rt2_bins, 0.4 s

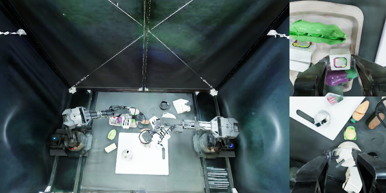R 37 -98 212, 1 1 -100, 82 57 1, 37. L 154 127 28, -1 2 -100, -100 4 1, 36. Camera -211 12 1240, 43 -2 -90, 1 -100 2

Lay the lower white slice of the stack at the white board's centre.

0 168 112 119 127 127 98 106 104 114 156 127 128 128 147
